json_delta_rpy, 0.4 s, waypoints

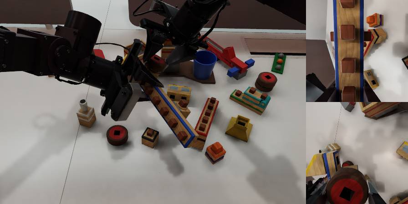R 383 24 171, 3 52 -85, 27 -82 -50, 52. L 312 30 148, 7 -88 -47, -24 44 -86, 31. Camera -74 40 533, 68 -2 -74, 0 -100 2

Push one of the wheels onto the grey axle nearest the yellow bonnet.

{"right": {"position": {"x": 0.3, "y": 1.3, "z": -5.8}, "rotation": {"roll": 0.1, "pitch": 0.1, "yaw": 0.1}, "grip": 0.12}, "left": {"position": {"x": 3.1, "y": -2.6, "z": 0.4}, "rotation": {"roll": -0.1, "pitch": -0.2, "yaw": -0.3}, "grip": 0.00}}
